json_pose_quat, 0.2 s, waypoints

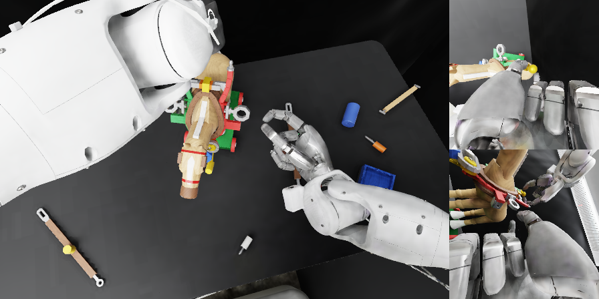R 488 -95 199, 52 80 28, -80 34 50, 16, tips -38 -88 192, -35 -109 191, -18 -80 94, 2 -81 88, 23 -81 82. L 608 36 311, 53 36 -76, 58 -82 1, 31, tips -41 80 195, -39 118 195, -17 77 97, 3 78 91, 24 78 85. Camera 265 36 727, 33 -7 -94, -21 -98 0
{"right": {"position": [0.488, -0.095, 0.199], "rotation": [0.575, -0.134, 0.584, 0.557], "gripper": 0.016, "thumb": [-0.038, -0.088, 0.192], "index": [-0.035, -0.109, 0.191], "middle": [-0.018, -0.080, 0.094], "ring": [0.002, -0.081, 0.088], "little": [0.023, -0.081, 0.082]}, "left": {"position": [0.608, 0.036, 0.311], "rotation": [0.099, -0.895, -0.285, -0.328], "gripper": 0.031, "thumb": [-0.041, 0.080, 0.195], "index": [-0.039, 0.118, 0.195], "middle": [-0.017, 0.077, 0.097], "ring": [0.003, 0.078, 0.091], "little": [0.024, 0.078, 0.085]}}

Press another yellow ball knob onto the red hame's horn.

{"right": {"gripper": 0.019, "thumb": [-0.038, -0.088, 0.191], "index": [-0.035, -0.108, 0.191]}, "left": {"position": [0.597, 0.028, 0.329], "rotation": [0.098, -0.894, -0.286, -0.330], "gripper": 0.033, "index": [-0.039, 0.117, 0.195]}}
